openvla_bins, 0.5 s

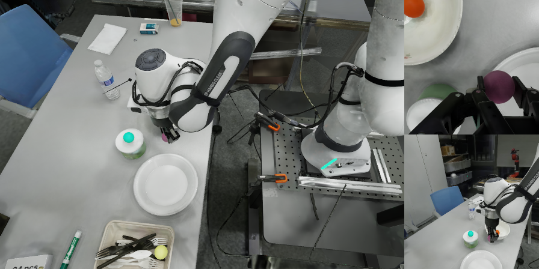R -120 5 810, -2 49 87, 60 70 -39, 38. Camera 776, 0 -51 -86

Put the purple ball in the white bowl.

114 85 153 127 153 170 0
